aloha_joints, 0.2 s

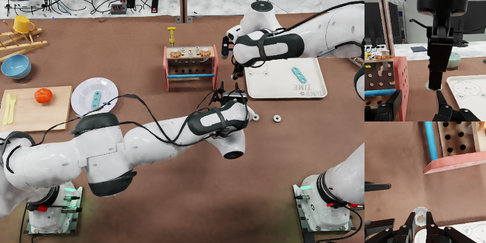R joints 28 12 3 -123 6 137 -56, 482 -221 141, -1 8 -100, 99 -12 -2, 20. L joints -93 62 29 -74 73 126 -128, 432 -189 136, 98 -8 -20, -9 -100 -3, 55. Camera -188 -2 1049, 44 2 -90, -1 -100 -2
[-1.622, 1.078, 0.502, -1.293, 1.269, 2.206, -2.236, 0.62, 0.487, 0.211, 0.044, -2.153, 0.103, 2.394, -0.970, 0.22]

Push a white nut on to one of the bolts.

[-1.625, 1.066, 0.503, -1.306, 1.270, 2.210, -2.230, 0.63, 0.517, 0.212, 0.045, -2.109, 0.043, 2.331, -0.910, 0.00]
